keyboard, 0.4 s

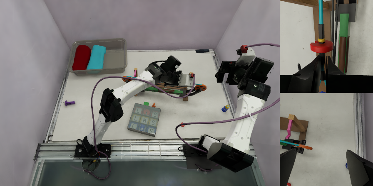R 405 621 464, -1 51 86, 100 1 1, 82. L 183 755 516, 63 73 26, -15 44 -88, 8. Camera 944, -2 86 51, 100 2 0

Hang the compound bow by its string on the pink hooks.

L> d7 f12 w2 i1 j3 x8
